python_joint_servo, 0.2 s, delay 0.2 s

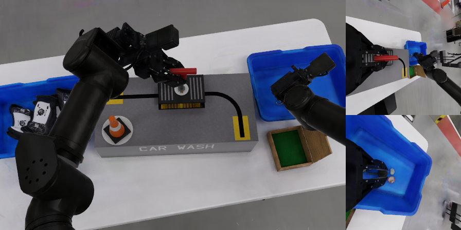R joints 111 -146 -75 -55 -154 -19 -57, 567 -422 20, 19 -47 -86, -92 -38 0, 25. L joints -75 11 -69 -42 17 11 -73, 588 -28 224, -7 -64 -76, -99 14 -3, 21. Camera 139 71 1118, 36 -6 -93, -16 -99 0
right.servo_j([1.938, -2.541, -1.301, -0.959, -2.695, -0.330, -0.997])
right.gripper.move(0.025)
left.servo_j([-1.316, 0.195, -1.200, -0.733, 0.295, 0.191, -1.278])
left.gripper.move(0.021)

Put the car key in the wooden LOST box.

right.servo_j([1.944, -2.539, -1.299, -0.963, -2.697, -0.329, -0.996])
right.gripper.move(0.000)
left.servo_j([-1.294, 0.221, -1.201, -0.787, 0.296, 0.209, -1.262])
left.gripper.move(0.000)
